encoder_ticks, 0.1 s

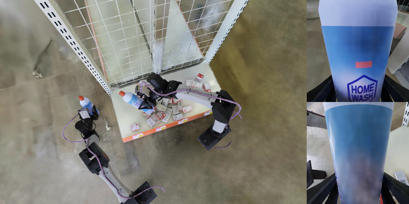R joints 22 107 80 -23 -40 -5, 398 -34 196, 22 77 -59, 73 -54 -43, 58. L joints 1 166 105 46 33 1, 658 238 -22, 83 -52 -21, -50 -86 12, 58. Camera 145 73 1075, 23 -18 -95, -62 -79 0
2299,3261,2961,1782,1598,1994,58,2065,3937,3244,2574,2422,2056,58

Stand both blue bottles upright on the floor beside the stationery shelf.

2336,3316,2987,1974,1541,1985,18,2074,4033,3295,2850,2441,2009,18
